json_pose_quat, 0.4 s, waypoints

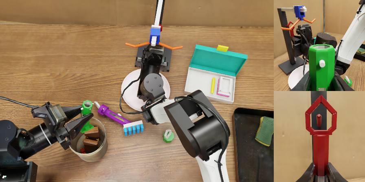R 524 -71 204, 95 -17 25, -17 -99 0, 15. L 239 119 275, 56 -82 -4, -83 -56 -3, 24. Camera -2 -2 867, 46 -1 -89, 1 -100 1
{"right": {"position": [0.524, -0.071, 0.204], "rotation": [0.066, 0.610, -0.055, 0.788], "gripper": 0.015}, "left": {"position": [0.239, 0.119, 0.275], "rotation": [0.315, 0.632, -0.345, 0.619], "gripper": 0.024}}

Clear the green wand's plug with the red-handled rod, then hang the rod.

{"right": {"position": [0.527, -0.071, 0.206], "rotation": [0.066, 0.610, -0.051, 0.788], "gripper": 0.000}, "left": {"rotation": [0.314, 0.632, -0.345, 0.619], "gripper": 0.000}}
